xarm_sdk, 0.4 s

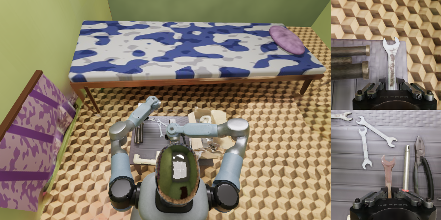R 447 -2 85, 26 4 -96, 7 -100 -2, 8. L 662 218 17, 12 27 -95, 99 0 13, 22. Camera -116 40 1278, 57 0 -82, 2 -100 1
right.set_servo_cartesian([447.2, -2.4, 84.5, -178.7, -15.3, 3.4])
right.set_gripper_position(63)
left.set_servo_cartesian([661.7, 217.7, 16.8, 172.4, -15.7, 92.0])
left.set_gripper_position(185)

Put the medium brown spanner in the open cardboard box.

right.set_servo_cartesian([463.4, -44.1, 208.1, -170.8, -24.8, 4.6])
right.set_gripper_position(0)
left.set_servo_cartesian([643.7, 142.0, 63.0, 170.5, -14.7, 78.0])
left.set_gripper_position(194)
